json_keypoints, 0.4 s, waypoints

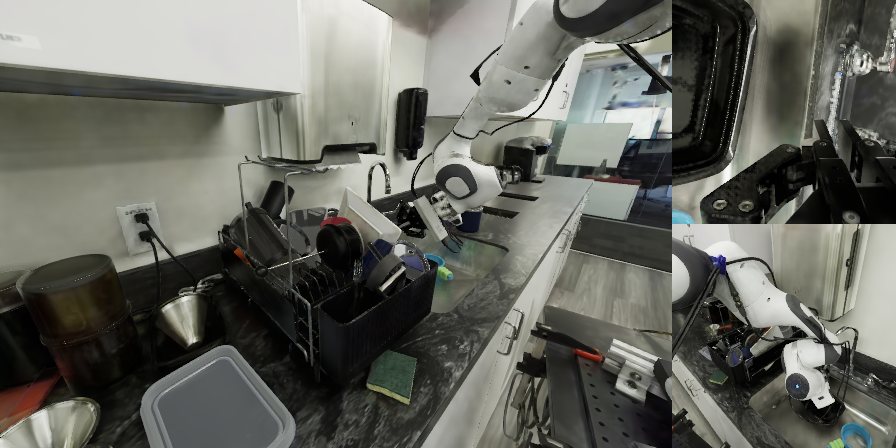R 621 -329 72, 80 -1 -60, 60 -1 80, 13. Camera 305 480 402, 54 -77 -34, -82 -58 -1
{"arm": {"points": [525.2, -327.4, 144.8, 610.9, -328.7, 59.1, 631.0, -329.0, 85.7]}}

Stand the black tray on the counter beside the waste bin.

{"arm": {"points": [519.8, -329.4, 146.5, 601.3, -325.3, 57.0, 622.5, -323.8, 82.6]}}
